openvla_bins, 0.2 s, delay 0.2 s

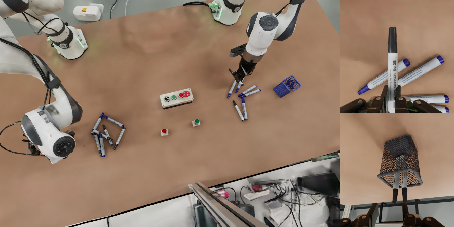R -614 108 784, -77 1 64, -18 96 -23, 39. L 388 -189 966, 5 44 90, 90 -41 16, 13. Camera 951, 0 -27 -96

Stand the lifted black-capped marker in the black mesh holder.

147 117 127 122 134 136 116 113 127 125 129 119 113 0
